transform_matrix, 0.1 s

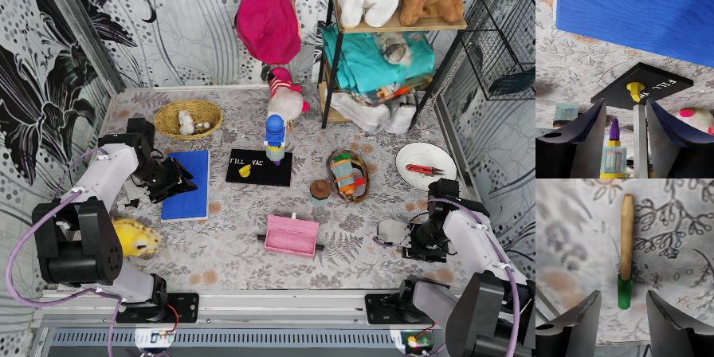R 135 -379 26, 0 0 -100, 99 -12 0, 39. L 305 247 102, 11 -25 -96, 90 44 -1, 34. Camera -117 6 852, 50 3 -86, 1 -100 -3
right matrix: 0.122 0.993 0.003 0.135 0.993 -0.122 0.003 -0.379 0.003 0.002 -1.000 0.026; gripper: 0.039
left matrix: -0.426 0.897 0.114 0.305 0.863 0.441 -0.247 0.247 -0.272 -0.007 -0.962 0.102; gripper: 0.034

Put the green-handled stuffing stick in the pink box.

right matrix: 0.133 0.991 0.010 0.137 0.991 -0.133 -0.003 -0.379 -0.001 0.010 -1.000 0.015; gripper: 0.038
left matrix: -0.426 0.897 0.114 0.305 0.863 0.441 -0.248 0.247 -0.272 -0.008 -0.962 0.102
